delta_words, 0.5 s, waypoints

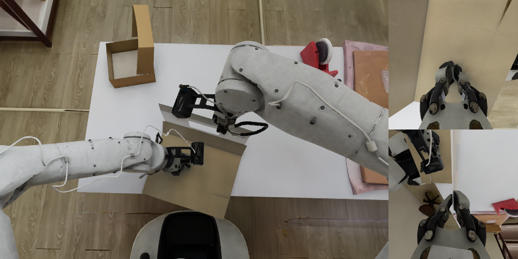R 73 626 197, -7 100 -3, 29 4 96, 2. L -25 865 126, 54 84 0, -1 1 -100, 0. Camera 881, 0 96 28, 100 0 0

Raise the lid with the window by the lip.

R left 17 up 6 away 10 tipaway 2 ccw 11 tipright 1 close 2 L left 1 down 2 near 2 tipaway 0
